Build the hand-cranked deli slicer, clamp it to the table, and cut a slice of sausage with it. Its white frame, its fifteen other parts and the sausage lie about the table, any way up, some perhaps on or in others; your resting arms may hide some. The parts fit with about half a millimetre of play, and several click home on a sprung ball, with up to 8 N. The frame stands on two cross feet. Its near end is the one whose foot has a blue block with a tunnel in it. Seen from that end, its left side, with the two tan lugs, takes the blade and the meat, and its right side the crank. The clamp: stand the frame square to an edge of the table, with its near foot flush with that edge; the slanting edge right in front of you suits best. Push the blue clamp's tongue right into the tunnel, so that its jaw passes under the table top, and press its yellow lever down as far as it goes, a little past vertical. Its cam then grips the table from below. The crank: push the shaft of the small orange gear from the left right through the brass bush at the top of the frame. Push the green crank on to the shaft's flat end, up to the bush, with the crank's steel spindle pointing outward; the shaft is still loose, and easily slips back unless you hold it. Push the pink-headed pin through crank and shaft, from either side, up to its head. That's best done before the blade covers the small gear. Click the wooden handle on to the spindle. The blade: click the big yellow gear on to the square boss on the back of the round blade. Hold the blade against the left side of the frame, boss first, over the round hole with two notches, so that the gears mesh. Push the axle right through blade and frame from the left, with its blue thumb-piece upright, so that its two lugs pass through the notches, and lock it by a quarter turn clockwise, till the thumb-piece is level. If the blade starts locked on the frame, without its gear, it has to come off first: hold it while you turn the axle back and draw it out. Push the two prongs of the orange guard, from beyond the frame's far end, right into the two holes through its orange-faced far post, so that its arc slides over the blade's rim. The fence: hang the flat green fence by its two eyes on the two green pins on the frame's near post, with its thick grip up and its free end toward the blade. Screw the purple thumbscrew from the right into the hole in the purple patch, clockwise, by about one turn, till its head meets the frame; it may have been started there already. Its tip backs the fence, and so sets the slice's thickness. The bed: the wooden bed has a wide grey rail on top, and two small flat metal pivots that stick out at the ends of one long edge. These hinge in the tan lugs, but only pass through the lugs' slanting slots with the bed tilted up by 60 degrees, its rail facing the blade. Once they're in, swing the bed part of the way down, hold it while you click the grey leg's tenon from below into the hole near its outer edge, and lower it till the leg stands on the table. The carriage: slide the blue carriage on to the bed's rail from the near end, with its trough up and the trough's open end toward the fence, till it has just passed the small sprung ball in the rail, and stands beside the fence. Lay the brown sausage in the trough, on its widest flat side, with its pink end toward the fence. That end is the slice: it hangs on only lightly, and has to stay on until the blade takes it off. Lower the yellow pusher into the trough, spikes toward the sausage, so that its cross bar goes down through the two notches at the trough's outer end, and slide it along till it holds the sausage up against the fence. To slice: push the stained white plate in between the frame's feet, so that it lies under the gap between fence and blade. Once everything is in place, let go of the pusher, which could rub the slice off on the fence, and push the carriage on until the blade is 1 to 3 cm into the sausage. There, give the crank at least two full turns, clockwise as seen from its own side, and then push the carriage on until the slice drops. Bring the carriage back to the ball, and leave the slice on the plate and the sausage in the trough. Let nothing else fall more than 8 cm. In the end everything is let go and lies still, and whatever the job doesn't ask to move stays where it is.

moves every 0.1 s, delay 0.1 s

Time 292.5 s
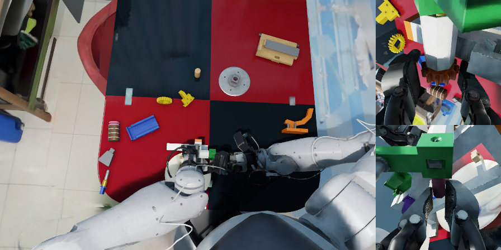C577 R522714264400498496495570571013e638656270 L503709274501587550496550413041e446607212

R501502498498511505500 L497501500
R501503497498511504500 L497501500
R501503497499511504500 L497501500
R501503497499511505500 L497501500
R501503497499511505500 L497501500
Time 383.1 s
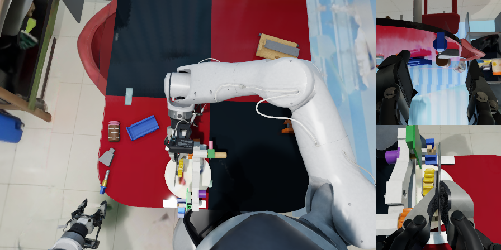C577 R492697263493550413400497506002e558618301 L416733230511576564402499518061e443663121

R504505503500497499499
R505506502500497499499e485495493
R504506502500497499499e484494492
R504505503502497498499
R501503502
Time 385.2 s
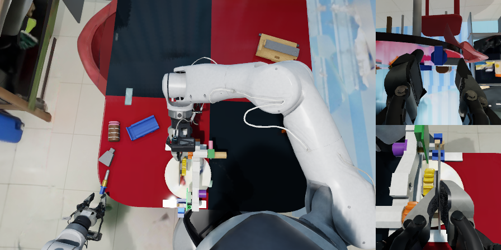C577 R495700264499550413400499501002e553617298 L416740236513575565402500519035e444669128

L502506506
L501505506
L502506505
L502506505
L502504504
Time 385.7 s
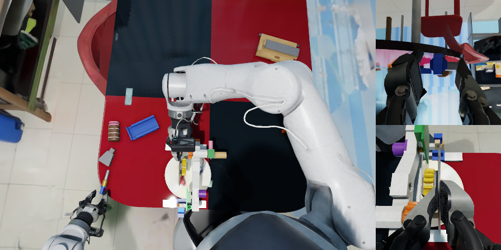C577 R495700264499550413400499501002e553617298 L417743238513575565402500519035e444671130

L501502503
hold
Le497497499
Le497497499
hold
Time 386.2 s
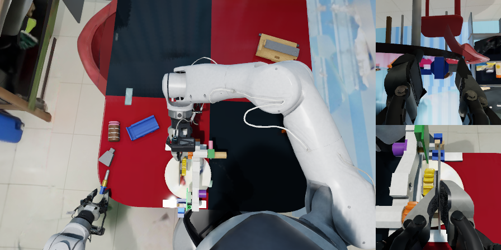C577 R495700264499550413400499501002e553617298 L417743239513575565402500520035e444671131

L499500500501500500465
L499500500501500500465
L500501498500500500479
L500501498499500500490
L500501499499500500490
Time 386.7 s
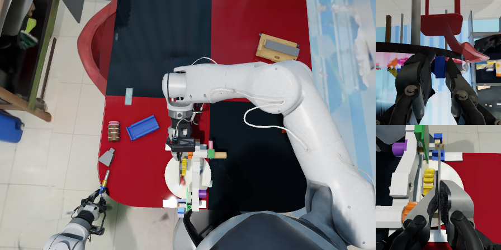C577 R495700264499550413400499501002e553617298 L417743239513574566402500519011e443671131

L500501499499500500490
hold
hold
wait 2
L503480501500502500490
L507458502500504500490
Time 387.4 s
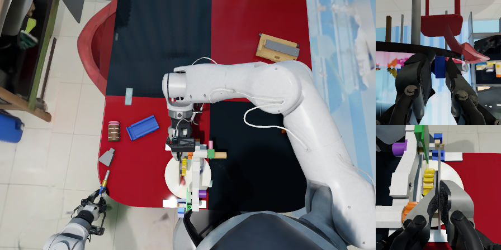C577 R495700264499550413400499501002e553617298 L417742239514575565402501520011e443670131

L514459509502511501490
L521474512502517501490
L524485513502518499490
L524486515502518499490
L524488514502518499490e485492518
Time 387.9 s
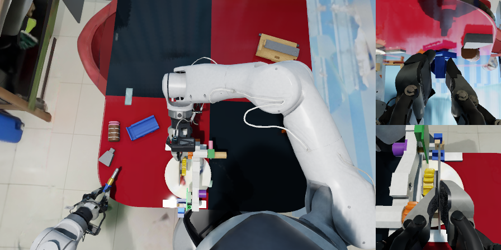C577 R495700264499550413400499501002e553617298 L428728243532575559411501546011e438666134

L524487515502518500490e484489520
L523488512501518500490
L524487514501518500490
L525488514501518500490
L522489511501519500490
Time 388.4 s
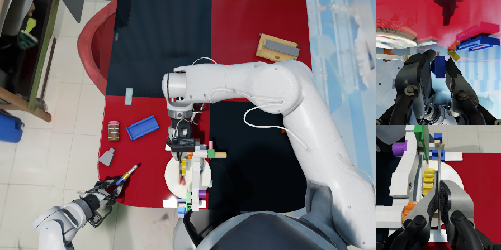C577 R495700264499550413400499501002e553617298 L442723249550572547431501573011e429658146

L521490510501519501490
L519489510500518502490
L523488511500519501490
L523489511501519500490
L522489511501519501490
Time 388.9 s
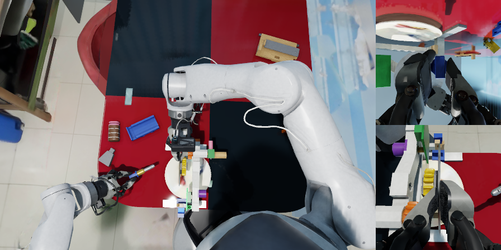C577 R495700264499550413400499501002e553617298 L455718254564571529459500591011e421639165

L522490511500519501490e505468549
L521490511500517501490
L516492509501514501490
L514493507501511500490
L508496505500506500490e508487521
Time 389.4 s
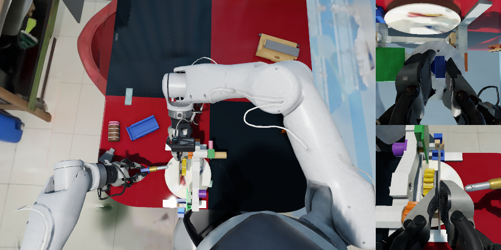C577 R495700264499550413400499501002e553617298 L464714258569571511486499599011e423628184

L507496504500505500490e508487519
L507496503500506500490
L508495504500506500490
L507496504500505500490
L507496504500505499490e510487518
